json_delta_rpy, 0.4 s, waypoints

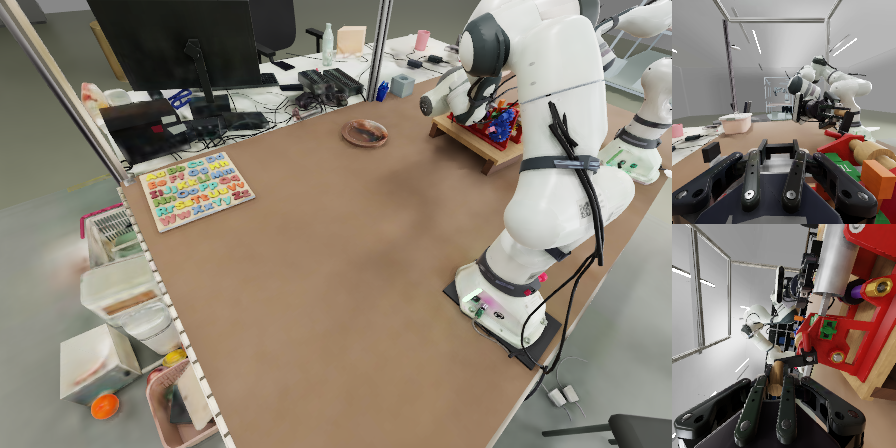R 294 -193 259, -8 100 4, 18 5 -98, 20. L 470 -101 229, -13 -99 0, -99 13 -3, 45. Camera 4 1086 669, 47 -45 -76, -62 -78 7

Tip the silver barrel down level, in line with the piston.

{"right": {"position": {"x": -12.3, "y": 0.6, "z": -7.0}, "rotation": {"roll": -2.7, "pitch": 0.5, "yaw": 3.2}, "grip": 0.00}, "left": {"position": {"x": -0.4, "y": -0.1, "z": -4.0}, "rotation": {"roll": 0.0, "pitch": 0.6, "yaw": 1.4}, "grip": 0.06}}
